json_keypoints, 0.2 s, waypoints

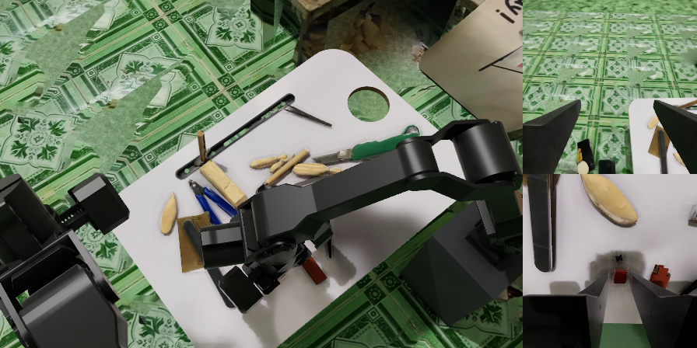R 181 42 21, -1 -3 -100, 6 -100 3, 25. L 355 281 274, 74 1 -68, 1 -100 0, 86. Camera 2 215 911, 34 -26 -90, -62 -79 0
{"right": {"points": [181.2, 44.7, 140.6, 179.3, 63.9, 20.1, 182.0, 19.3, 21.2]}, "left": {"points": [266.3, 280.2, 355.6, 354.9, 228.3, 274.1, 354.1, 334.1, 274.5]}}

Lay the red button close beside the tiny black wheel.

{"right": {"points": [174.8, 43.4, 179.0, 172.5, 62.3, 58.3, 175.2, 17.2, 59.7]}, "left": {"points": [266.2, 280.3, 355.6, 355.1, 228.5, 274.3, 354.1, 334.3, 274.6]}}
